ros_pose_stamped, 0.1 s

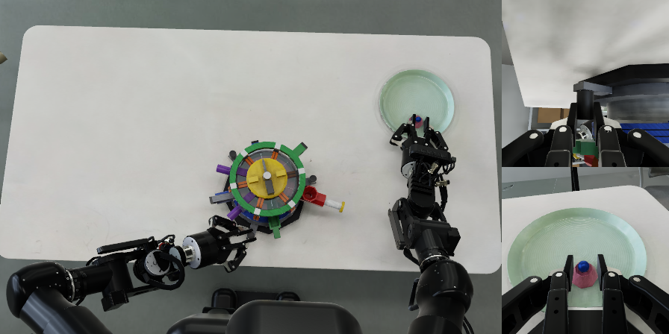R 563 -368 36, 89 -17 -43, -19 -98 -1, 30. L 255 40 48, 31 -75 -58, 92 39 -1, 19. Camera 140 29 1358, 21 1 -98, 5 -100 0
right_pose: {position: {x: 0.5629, y: -0.3676, z: 0.0355}, orientation: {x: 0.841, y: -0.083, z: 0.533, w: 0.048}}
right_gripper: {position: 0.0302}
left_pose: {position: {x: 0.2553, y: 0.0404, z: 0.0480}, orientation: {x: 0.489, y: 0.744, z: -0.256, w: 0.377}}
left_gripper: {position: 0.0189}

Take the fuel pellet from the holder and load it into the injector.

right_pose: {position: {x: 0.5659, y: -0.3673, z: 0.0355}, orientation: {x: 0.840, y: -0.085, z: 0.534, w: 0.047}}
right_gripper: {position: 0.0300}
left_pose: {position: {x: 0.2611, y: 0.0504, z: 0.0478}, orientation: {x: 0.490, y: 0.744, z: -0.251, w: 0.379}}
left_gripper: {position: 0.0181}
